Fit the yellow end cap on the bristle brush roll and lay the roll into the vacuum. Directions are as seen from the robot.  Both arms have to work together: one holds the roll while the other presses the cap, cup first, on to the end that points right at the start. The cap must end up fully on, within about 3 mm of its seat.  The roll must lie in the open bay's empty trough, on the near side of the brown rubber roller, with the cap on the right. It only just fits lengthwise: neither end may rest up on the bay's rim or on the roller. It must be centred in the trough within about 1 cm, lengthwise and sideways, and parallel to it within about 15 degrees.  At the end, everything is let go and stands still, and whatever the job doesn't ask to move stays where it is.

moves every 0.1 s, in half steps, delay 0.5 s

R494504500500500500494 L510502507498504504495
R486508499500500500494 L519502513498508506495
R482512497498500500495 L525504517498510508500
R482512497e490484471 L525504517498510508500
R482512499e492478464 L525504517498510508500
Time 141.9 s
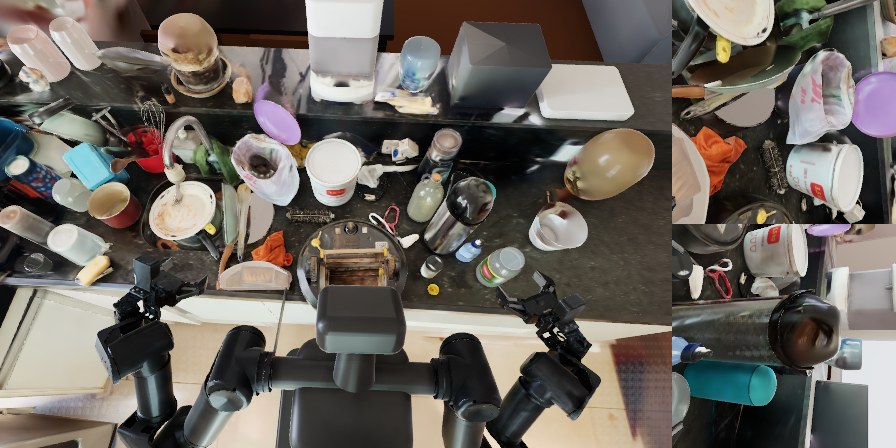C566 R617725314467527590594498535107e584746211 L405728321535557575591498459107e408736220

R482516495 L523502517498510508500e472478508
R480514495498500500494 L525502517496510506500e471476510
R482512497498502500494 L523506515496510508500
R482512497498500500495e496474464 L523506517496510508500
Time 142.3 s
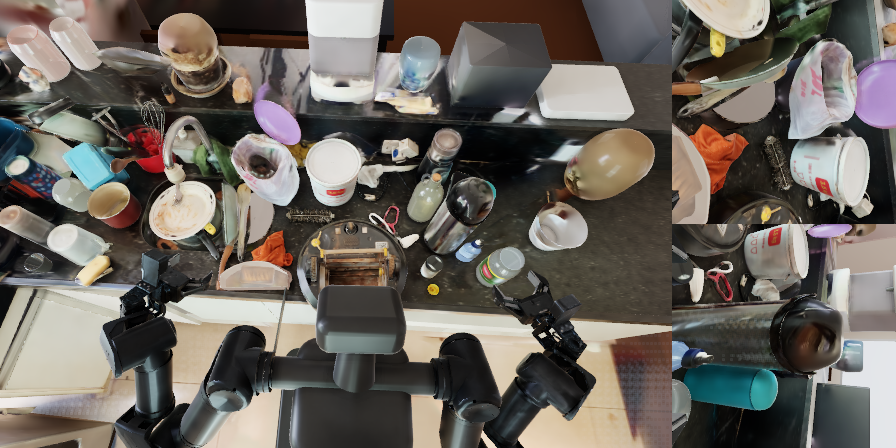C566 R615726314467526591594498535101e582746210 L408728323536559572589501455102e406735221

R482512497e502466458 L525504517496510508500
R482518495 L525502517498512508500
R480514497 L525504517498512506500
R480512497498500500494e498470468 L525504517498510506492
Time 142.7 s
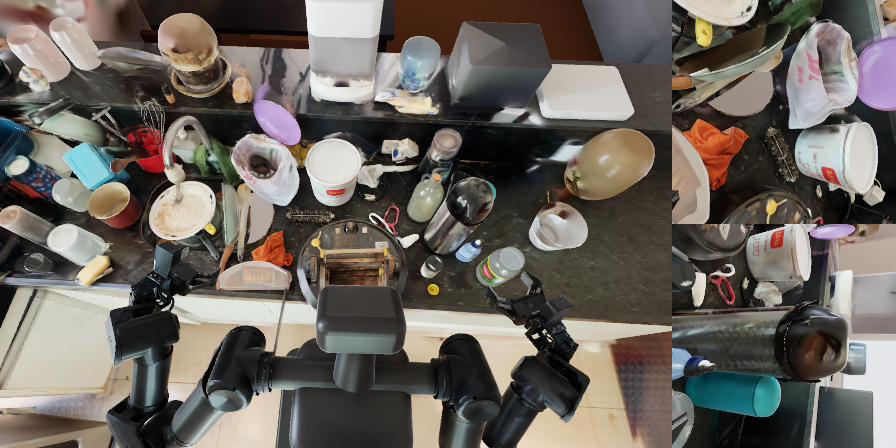C566 R612728314467527591594498534098e579743205 L413729327538562569586505449102e401732224

R482512497498502500494e504460460 L525504517498510508492e471470520
R480518493 L525504517496510508494e469466520
R480516495 L519504515496508508500
R482514497e506466472 L523504517496510506500
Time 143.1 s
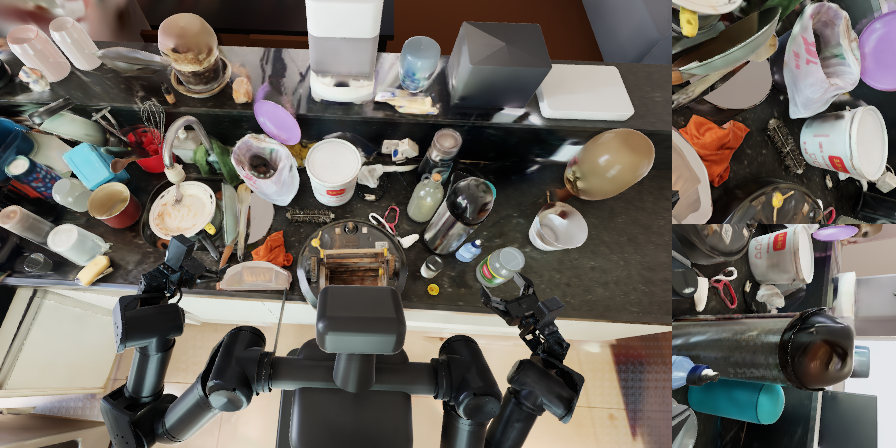C566 R608730313467528590594498534095e578739200 L418730330539565565581509442102e397729228

R482512499498500500500e514458465 L525504517498510506500
R482520493494498500494 L523504517498510508495
R482516497496498500494 L525504517496510508495e474464528
R482514499e511464475 L525502517496510508500e472460530
